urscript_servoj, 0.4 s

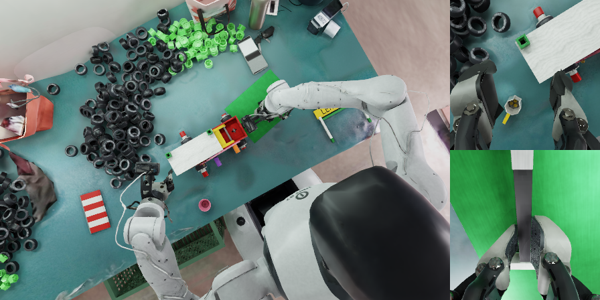R joints -12 -60 -18 -79 -34 -30 45, 400 -100 30, -1 22 -98, 100 4 0, 12. L joints 105 -46 -115 -125 31 -20 -69, 370 340 257, 56 -32 -77, -49 -87 0, 49. Camera 296 130 1265, 4 -2 -100, -48 -88 0
servoj([-0.2096, -1.0504, -0.3166, -1.3769, -0.5920, -0.5199, 0.7824]) # right
rq_move(230) # right
servoj([1.8266, -0.8025, -2.0041, -2.1850, 0.5325, -0.3488, -1.1987]) # left
rq_move(151) # left

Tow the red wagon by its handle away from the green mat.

servoj([-0.1355, -1.0621, -0.3610, -1.3481, -0.6073, -0.6365, 0.8822]) # right
rq_move(255) # right
rq_move(150) # left
